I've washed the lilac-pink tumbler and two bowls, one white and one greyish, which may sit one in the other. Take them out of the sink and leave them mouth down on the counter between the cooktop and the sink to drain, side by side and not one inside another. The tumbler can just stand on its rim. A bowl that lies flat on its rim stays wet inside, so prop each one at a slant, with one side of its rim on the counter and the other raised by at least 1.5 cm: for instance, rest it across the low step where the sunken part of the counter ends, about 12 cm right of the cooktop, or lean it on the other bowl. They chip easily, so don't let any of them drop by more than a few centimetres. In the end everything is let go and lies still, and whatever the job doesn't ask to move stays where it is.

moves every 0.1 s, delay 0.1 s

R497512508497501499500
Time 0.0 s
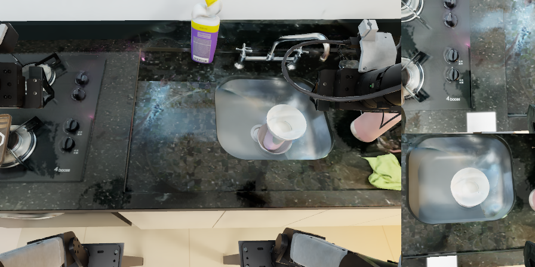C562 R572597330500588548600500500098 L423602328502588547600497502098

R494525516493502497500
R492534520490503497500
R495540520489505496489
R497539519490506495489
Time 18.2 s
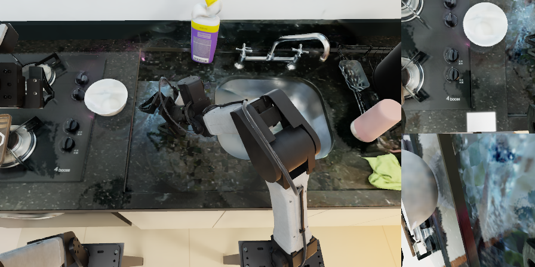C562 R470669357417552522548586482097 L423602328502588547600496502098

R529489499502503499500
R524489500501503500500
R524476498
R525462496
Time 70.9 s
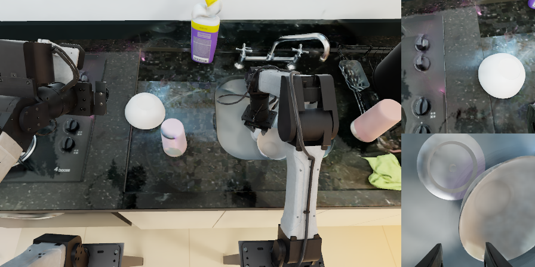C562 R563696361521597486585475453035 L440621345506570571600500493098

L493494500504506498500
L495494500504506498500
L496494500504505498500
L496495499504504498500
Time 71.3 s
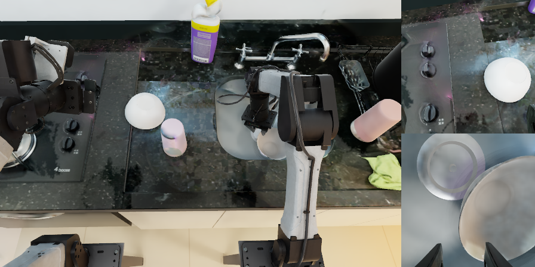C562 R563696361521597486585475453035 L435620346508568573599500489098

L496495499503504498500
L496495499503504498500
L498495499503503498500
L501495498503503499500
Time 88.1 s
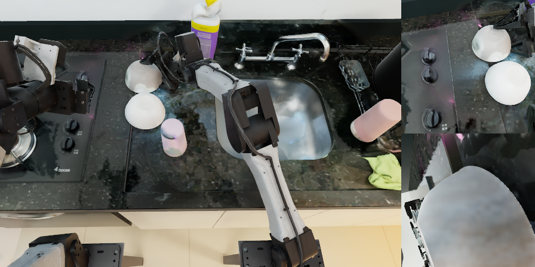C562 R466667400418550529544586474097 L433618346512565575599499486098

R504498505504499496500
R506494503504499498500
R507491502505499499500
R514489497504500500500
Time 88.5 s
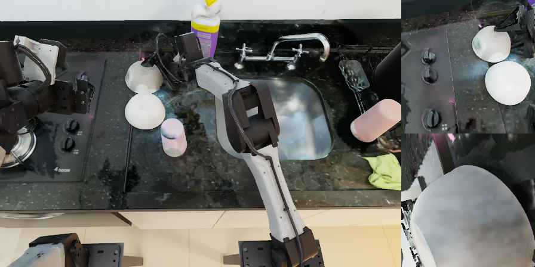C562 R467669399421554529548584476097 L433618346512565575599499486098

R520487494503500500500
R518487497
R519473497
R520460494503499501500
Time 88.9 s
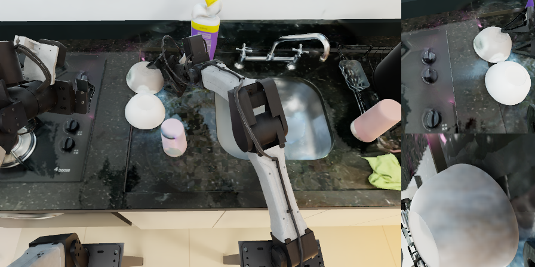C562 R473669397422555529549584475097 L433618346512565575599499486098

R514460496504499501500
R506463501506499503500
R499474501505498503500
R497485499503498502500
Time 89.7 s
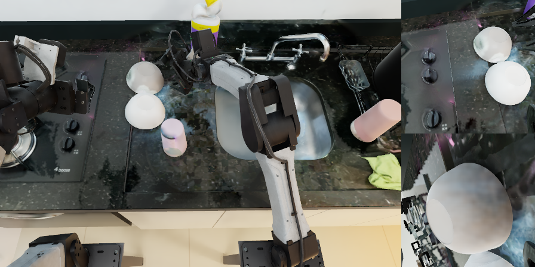C562 R477662396422555530549584475097 L433618346512565575599499486098

R498488502503499501500
R498493502
R499498501
hold
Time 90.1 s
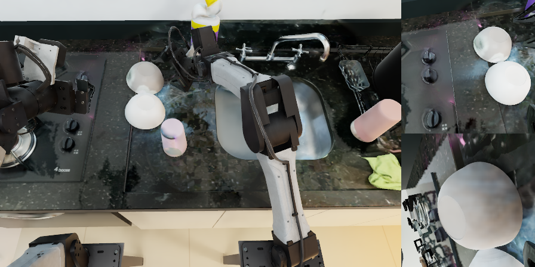C562 R477659396421553530548585478097 L433618346512565576599499486098

hold
hold
hold
hold
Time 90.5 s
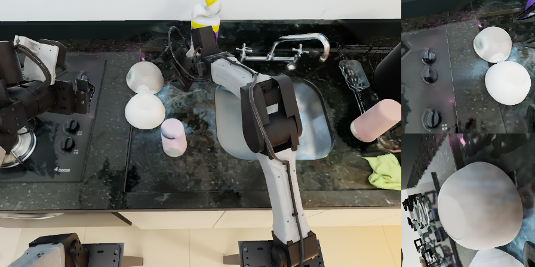C562 R477659396421553530548585478097 L433618346512565576599499486098

hold
hold
hold
hold
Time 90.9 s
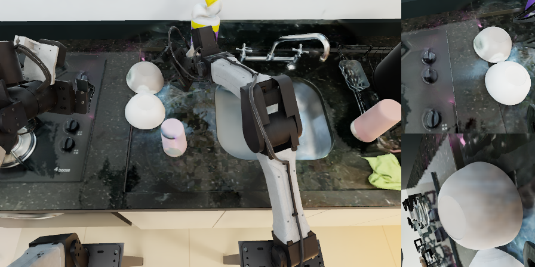C562 R477659396421553530548585478097 L433618346512565576599499486098

hold
hold
hold
hold
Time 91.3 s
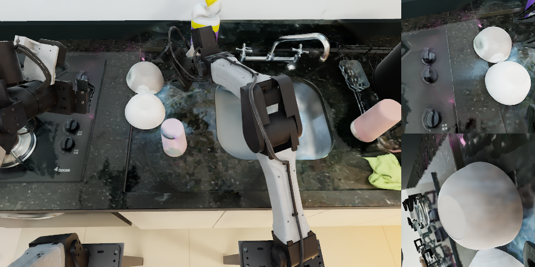C562 R477659396421553530548585478097 L433618346512565576599499486098

done
